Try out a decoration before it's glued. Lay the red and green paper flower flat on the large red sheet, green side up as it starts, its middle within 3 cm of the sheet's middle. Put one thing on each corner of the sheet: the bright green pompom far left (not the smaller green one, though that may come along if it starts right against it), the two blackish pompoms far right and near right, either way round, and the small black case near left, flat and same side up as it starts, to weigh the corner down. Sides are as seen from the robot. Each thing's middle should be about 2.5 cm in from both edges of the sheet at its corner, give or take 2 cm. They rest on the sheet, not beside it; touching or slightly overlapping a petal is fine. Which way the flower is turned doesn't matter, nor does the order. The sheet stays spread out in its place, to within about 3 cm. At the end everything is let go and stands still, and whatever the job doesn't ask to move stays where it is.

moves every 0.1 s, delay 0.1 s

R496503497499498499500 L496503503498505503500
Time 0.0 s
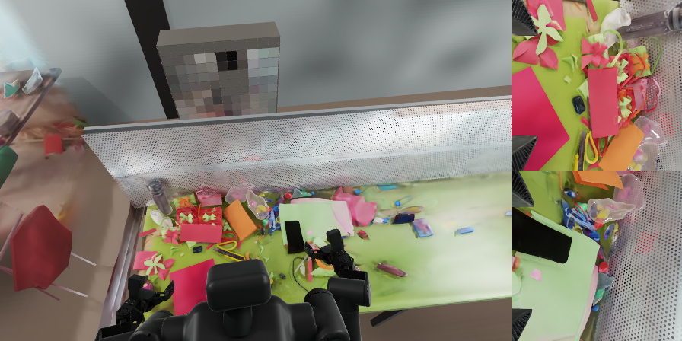C550 R561774381473558577594499534108e567762257 L399778341516560578598499481108e415738215

R492506494498495498500 L492506507496511506500
R487509490496493497491 L487509510495514509500e443490514
R485511488495492496491 L485510511495515510500e442485517
R484511488495492496486 L485510510494516510494
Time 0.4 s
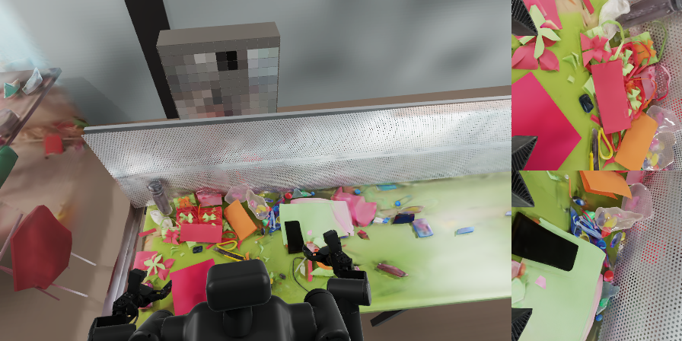C550 R557777378469562572591497542103e571760256 L396781345524567570593507463108e400736219

R485512488496492497490 L485510510494516510494
R484512488496492497489e520487494 L485509511495516511492
R485513487495492496493e521487497 L485510511495516510495
R486512487495491496490 L486511510494516510495
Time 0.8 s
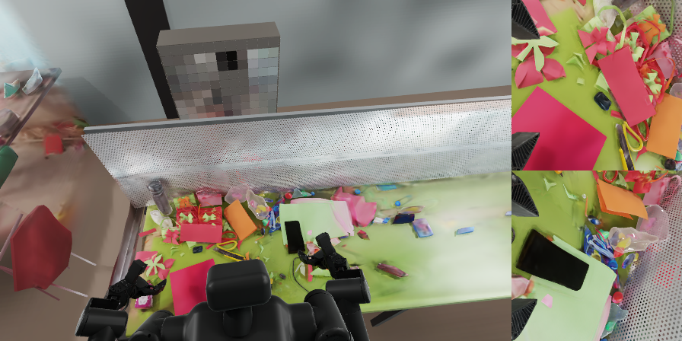C550 R551781373464568564585496552090e577756255 L390785349528576558580515442101e381729229

R484511488495491497492 L486511510494516510500
R484511488496492496489 L487511510494516510495
R484511488496492496492 L486512509494515509500
R484512487495491496490 L486511509494516509495
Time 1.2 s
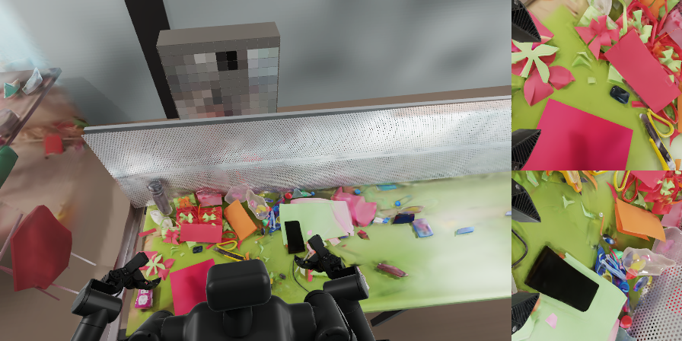C550 R544786368461574554578495563078e585752257 L384789353529585543559519422096e367720242

R485512488495491496493 L486511510493516510500
R484511488496492497490 L486511510494516510500
R484510489496492497492 L486511510494516510500
R485510489496492496489 L485512509494515510495
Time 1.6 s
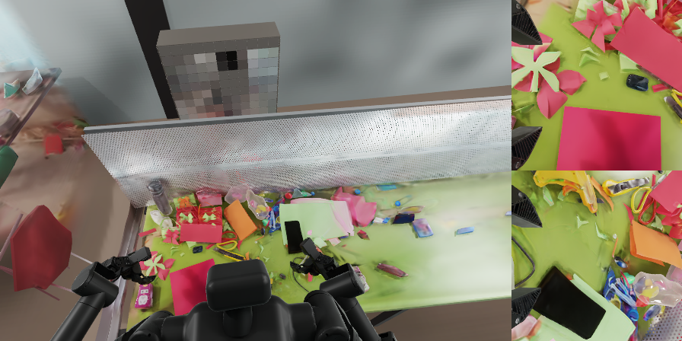C550 R539791363459579546571496571069e589749260 L379793357526592531540519410094e360714254

R485509490496491496492 L486511510494516510495
R484509489496491497490 L486511509494516510494
R484510489496492497493 L485511509494516510500
R484511489496492497489 L485511509493515510495
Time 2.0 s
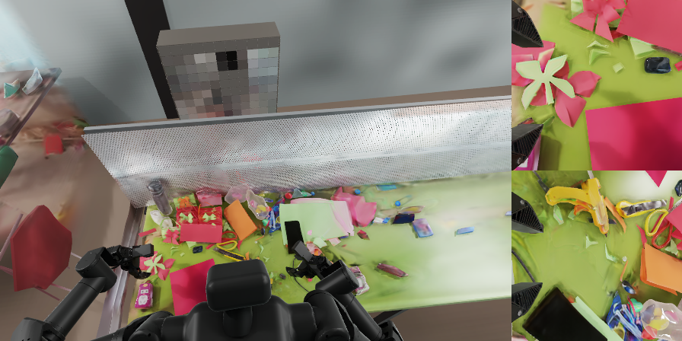C550 R533795359458583536562497578058e594747266 L374796361519597518515515402088e356706268

R484510490496491496492 L484511509493515510500
R491506494498495498495 L490507505496509506500
R492505496498496498493 L491507504497508505500
R491507494498495498494e507496515 L491508504496510506500
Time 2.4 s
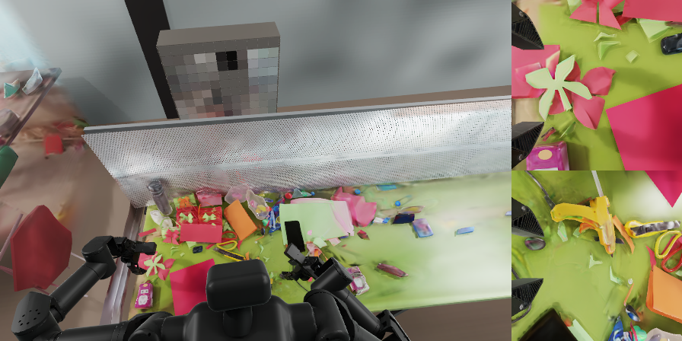C550 R528798355459586529555499583050e597746272 L370800364511599509498509400085e355700280

R490506494498494498495 L491507506496510506500
R496503497499497498500 L494505502497505503500
R496502499499498499493 L495504502498504503495
R495502498499498499494 L495504502498505503495
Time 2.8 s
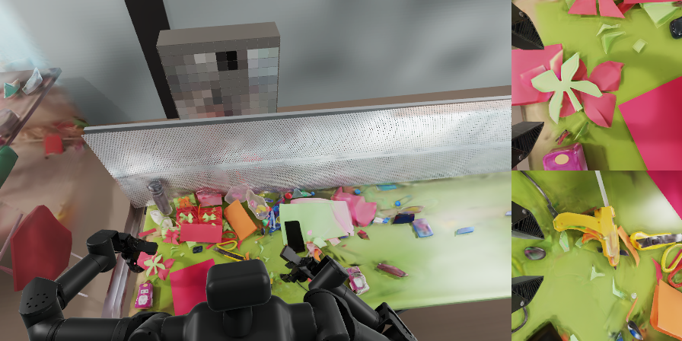C550 R526800353459588525550499586044e598745276 L367801366506600504488505401084e355697288

R496503497499497499495 L495504503498505503500
R496502498 L495504502498504503500
R496502498499498499500 L496503502499504503500
R496502498 L496503502499504502500
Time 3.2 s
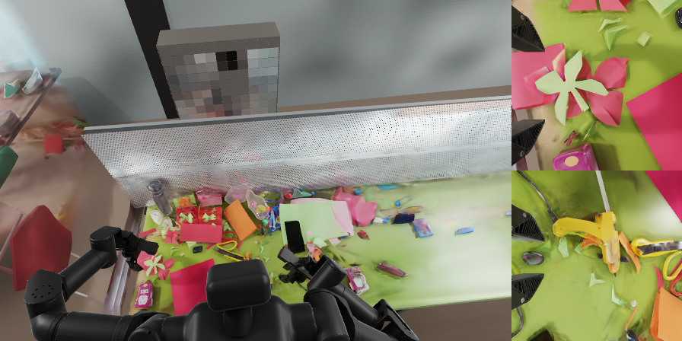C550 R524801351459589522548500588039e599745279 L366802367502600502482502402081e356695292

R496502499499498499500 L496503501498504502500
R498502499e503497508 L497503501499503502500
L499502500
R501499502
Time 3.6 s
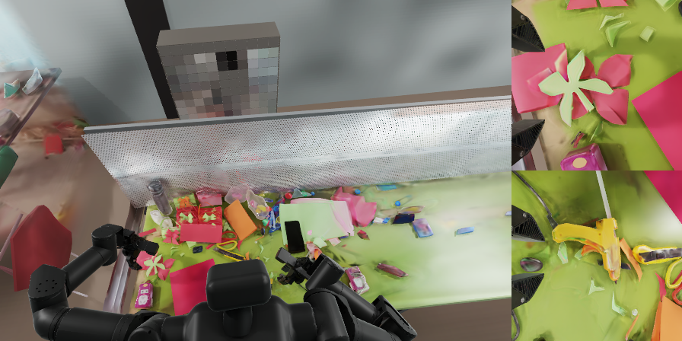C550 R523802350460589520546501589039e599745281 L365803368500600500478500403081e357695294

R501499503
R501499502
hold
hold
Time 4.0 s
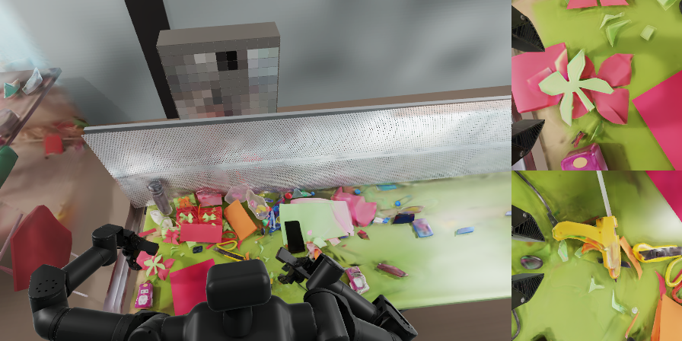C550 R523802351460589520546501589039e599744281 L364803368500600500478500403081e357695296

hold
L500514500499500500470
L500527501499500500470
L498528498499500500476
L498522496499499500491
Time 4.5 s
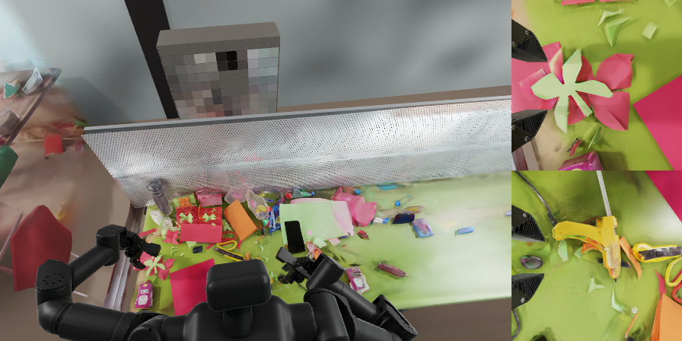C550 R523802351460589520546501589039e599744281 L365811368500600501477501403053e358695299

L499514497
L499509499
L499504500500500501471
L499501500500500501471
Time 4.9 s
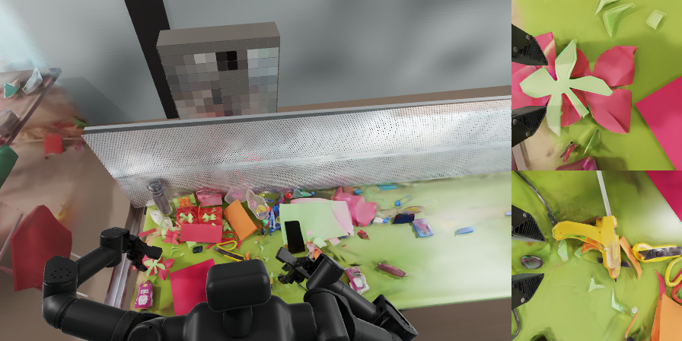C550 R523802351460589520546501589039e599744281 L365815367500600500478500403045e359696301

L500500500500500500478
L499501499500500500489
L499501499499500500490
L499500499499500500490
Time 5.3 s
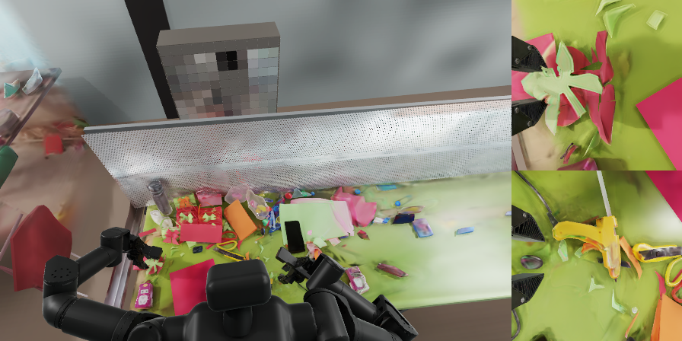C550 R523802351460589520546501589039e599744281 L365815368500600500477500403033e359696301

L499500499500500500490
L500493499
L500486500
L500473503
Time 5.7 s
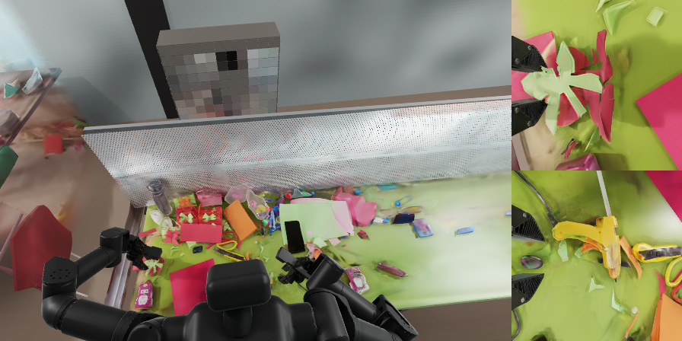C550 R523802351460589520546501589039e599744281 L364813366500600499478499403033e358696299

L500463505
L501474507
L502488508
L501496504
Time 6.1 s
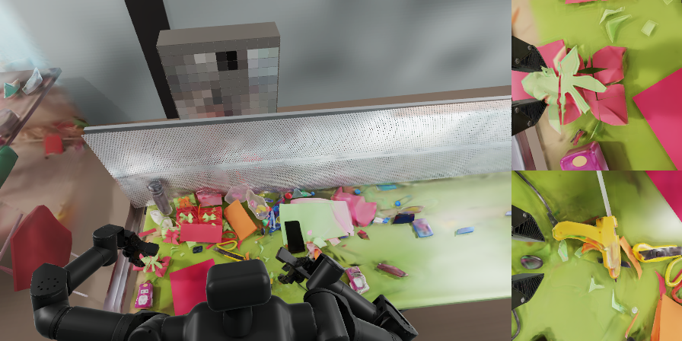C550 R523802351460589520546501589039e599744281 L364804367500600499478499403033e357695295

L501497503
L500497503
L500497503
L500498502
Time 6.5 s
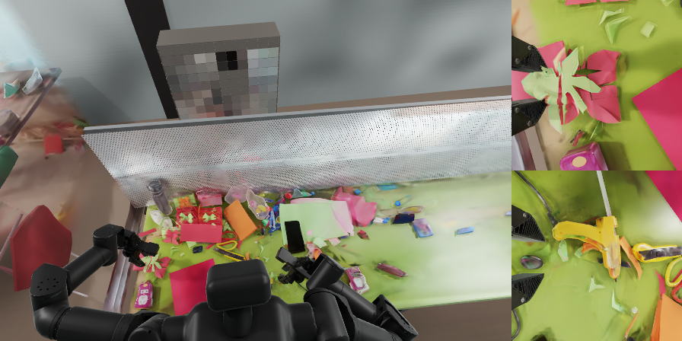C550 R523802351460589520546501589039e599744281 L364804367500600500478499403033e357695295

hold
hold
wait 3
L506491500500493500490
L511482499500487500490
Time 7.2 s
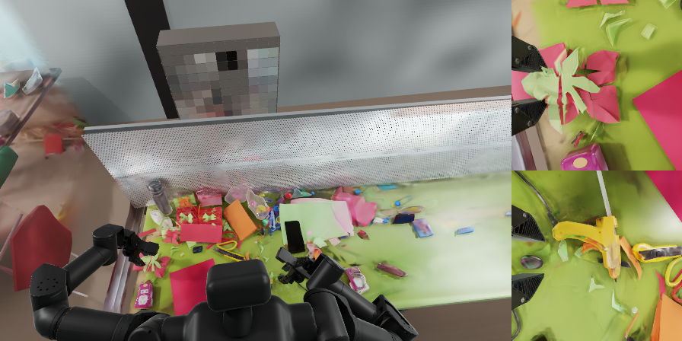C550 R523802351460589520546501589039e599744281 L365803367499600499482499402033e357694294

L517474500501484499490
L518472500501482499490
L520472500501481500490
L521473500500482500490
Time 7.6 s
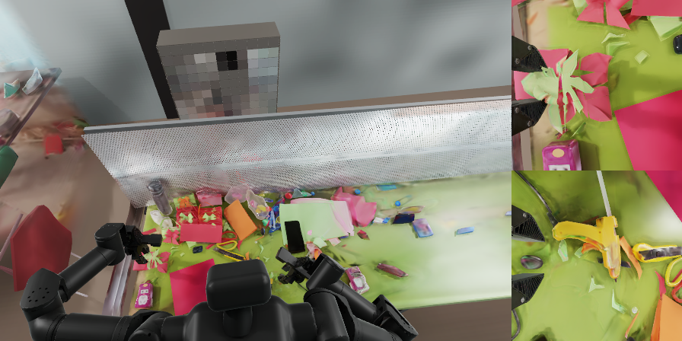C550 R523802351460589520546501589039e599744281 L372791366499600499511499401033e356693291

L525478499500482499490
L526483499501481500490
L529489498500482501490
L531493497500482500490
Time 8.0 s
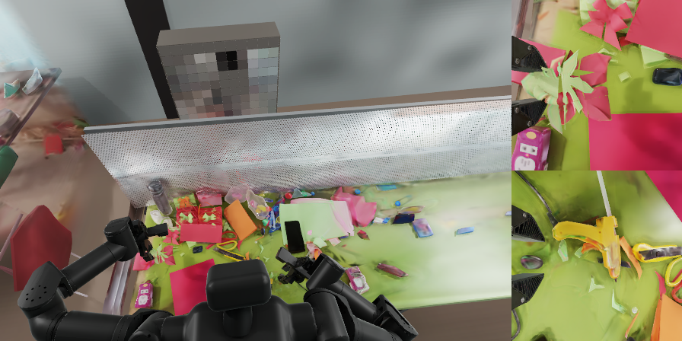C550 R523802351460589520546501589039e599744281 L381785366500600500536500407033e357691295

L532498497500482500490
L533500496500482500490
L534501496499483501490
L534501497499482500490
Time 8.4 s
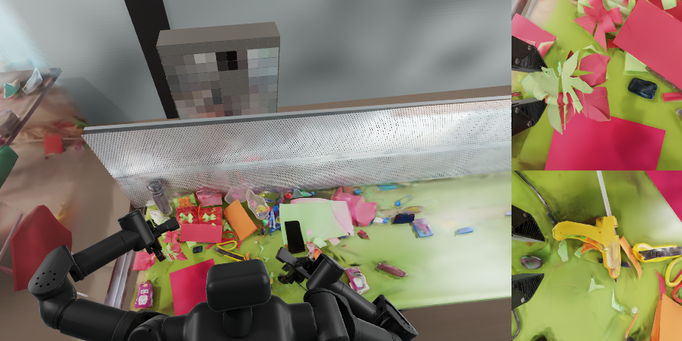C550 R523802351460589520546501589039e599744281 L394784365499600500560500420033e361690305

L534501497500481500490
L534502497500480500490e513500524
L537502496499479500490e514490522
L537501497499476501490e513486519
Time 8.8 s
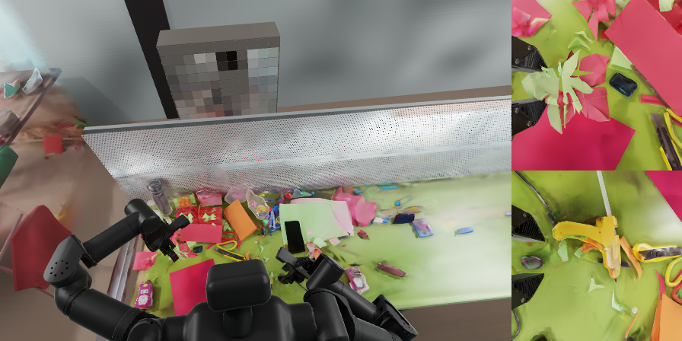C550 R523802351460589520546501589039e599744281 L407785364501600500576499435033e365692314

L534500497499474501490e511488514
L531502495499475502490
L523505490499479502490
L521507485499482501490
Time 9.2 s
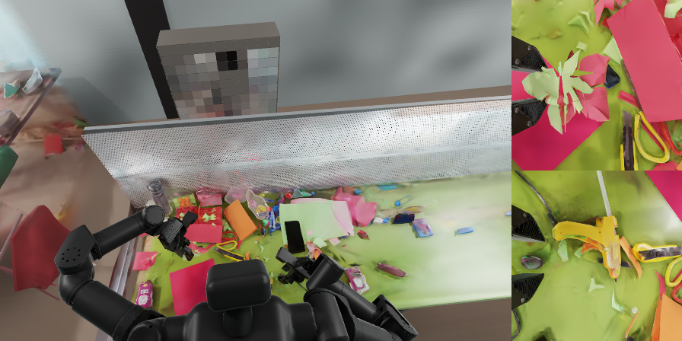C550 R523802351460589520546501589039e599744281 L421785363500600501593500464033e367689317

L515510477499485500490
L512513469499489500490
L505517463498491500490
L501517461498492499490
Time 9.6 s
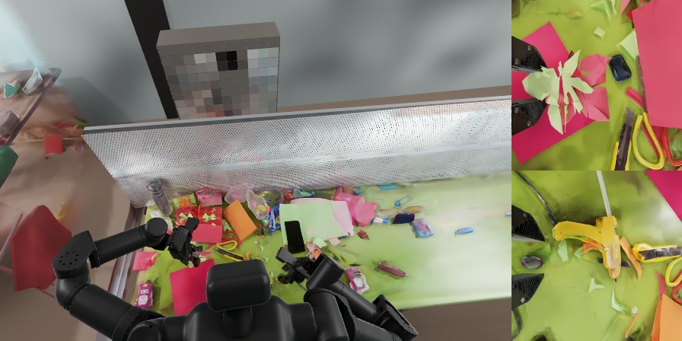C550 R523802351460589520546501589039e599744281 L425790352500600501599500484033e364693311

L497517463499492500490
L498520464499494500490
L499523465498496500490
L498523465498496500490
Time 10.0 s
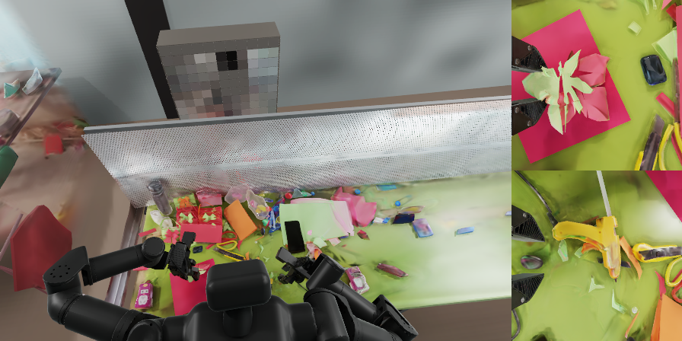C550 R523802351460589520546501589039e599744281 L425798340500600501600501492033e360698304

L498524469498497500490
L499524474
L500521479
L499517482
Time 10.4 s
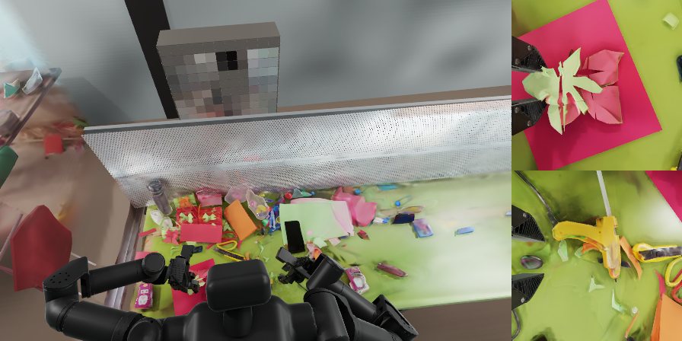C550 R523802351460589520546501589039e599744281 L424806332499600500600501494033e359701300

L499514485
L500512488
L500510490
L500508492
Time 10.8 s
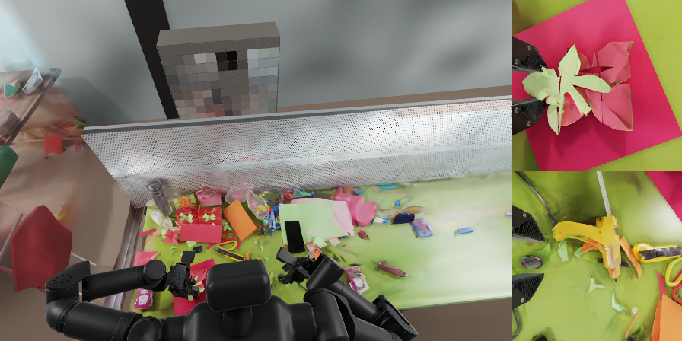C550 R523802351460589520546501589039e599744281 L424810329500600500600500494033e358703299

L500507493
L500506494
L500506494
L500505495
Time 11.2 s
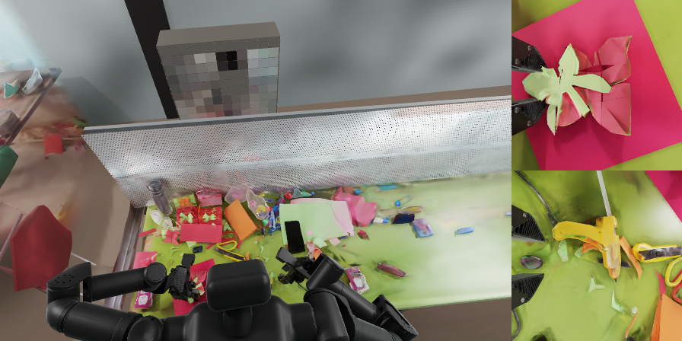C550 R523802351460589520546501589039e599744281 L424812327500600500600500494033e358703299

L499505495499501500516
L499505496500501500516
L499504496500500500512
L500502496
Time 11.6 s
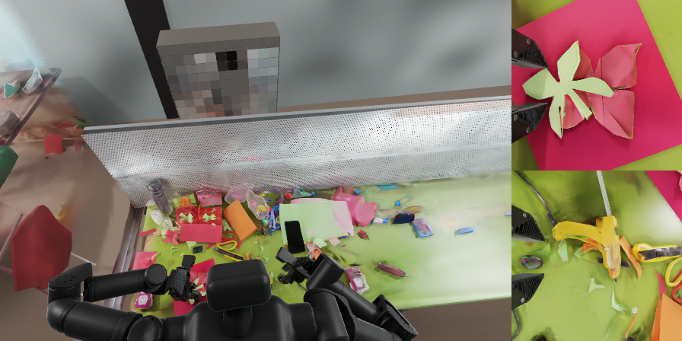C550 R523802351460589520546501589039e599744281 L424813327500600501600500494047e358704299

L500501497
L500501497
L500501497
L500501498
